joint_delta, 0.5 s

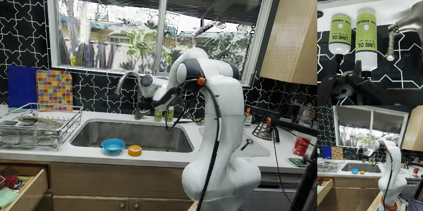R joints -31 14 1 -106 -75 157 90, 651 -414 187, 43 -70 -57, 85 52 1, 88. Camera -100 486 513, 58 -76 -28, -77 -63 11

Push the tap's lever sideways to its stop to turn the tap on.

R468632493642511525466500
